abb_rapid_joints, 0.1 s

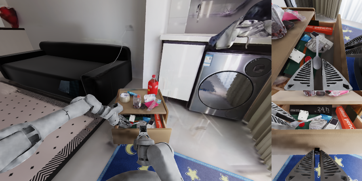R joints -57 8 -26 -114 25 -62 -47, 511 -10 220, 67 0 -75, 0 -100 0, 16. L joints 5 42 55 -72 -18 17 -57, 605 83 264, 20 -65 -74, -97 -23 -6, 28. Base. Camera 37 24 879, 87 1 -50, 1 -100 0
T_ROB_R: MoveAbsJ [-57.1,7.9,-26.4,-113.9,25.1,-62.1,-47.4], vmax, fine, tool0;
T_ROB_R: g_MoveTo 16.1;
T_ROB_L: MoveAbsJ [4.7,42.0,54.6,-72.2,-18.4,17.5,-56.8], vmax, fine, tool0;
T_ROB_L: g_MoveTo 27.8;
Set_base [0.0,0.0,0.0];

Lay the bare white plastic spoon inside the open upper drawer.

T_ROB_R: g_MoveTo 5.3;
T_ROB_L: MoveAbsJ [5.0,40.9,55.0,-69.7,-17.9,15.4,-56.4], vmax, fine, tool0;
T_ROB_L: g_MoveTo 0.0;
